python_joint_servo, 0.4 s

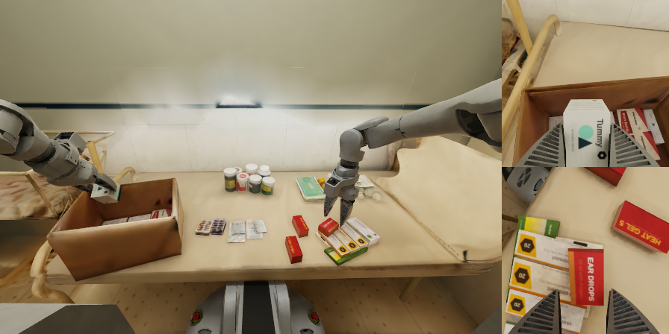R joints 22 -38 -139 -64 20 20 61, 324 -318 84, 0 -1 -100, 81 58 0, 59. L joints 89 83 -25 -98 -123 69 46, 284 526 251, 58 12 -80, 19 -98 -1, 56. Base. Camera -243 23 604, 89 0 -45, 0 -100 0
right.servo_j([0.378, -0.668, -2.423, -1.120, 0.350, 0.349, 1.065])
right.gripper.move(0.059)
left.servo_j([1.556, 1.441, -0.436, -1.707, -2.142, 1.207, 0.800])
left.gripper.move(0.056)
base.move(0.000, 0.000, 0.000)

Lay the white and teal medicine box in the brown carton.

right.servo_j([0.390, -0.657, -2.441, -1.119, 0.364, 0.354, 1.056])
right.gripper.move(0.057)
left.servo_j([1.556, 1.313, -0.279, -1.718, -1.850, 1.092, 0.639])
left.gripper.move(0.054)
